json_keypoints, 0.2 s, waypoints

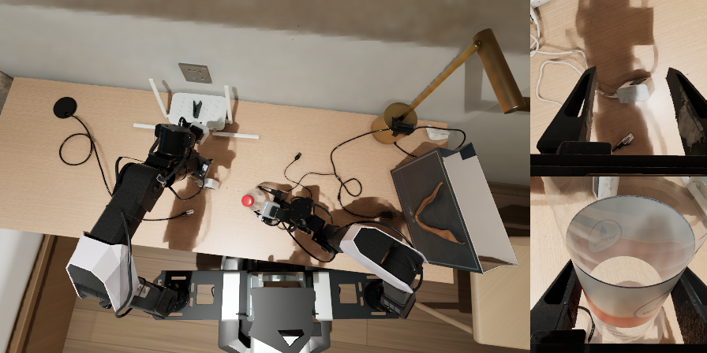R 290 63 86, 44 82 -37, 89 -37 24, 60. L 391 213 195, 46 -17 -87, -45 -89 -7, 54. Camera 185 39 865, 22 0 -98, 0 -100 0
{"right": {"points": [237.0, -35.1, 129.9, 254.1, 78.1, 76.1, 326.1, 48.0, 95.6]}, "left": {"points": [335.3, 233.0, 299.5, 374.0, 180.0, 192.4, 407.6, 245.7, 197.5]}}

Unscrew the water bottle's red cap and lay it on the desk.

{"right": {"points": [211.8, -29.5, 143.4, 239.5, 78.7, 95.0, 276.3, 67.0, 106.8]}, "left": {"points": [305.6, 220.8, 319.3, 339.5, 166.9, 211.0, 377.8, 230.3, 217.0]}}
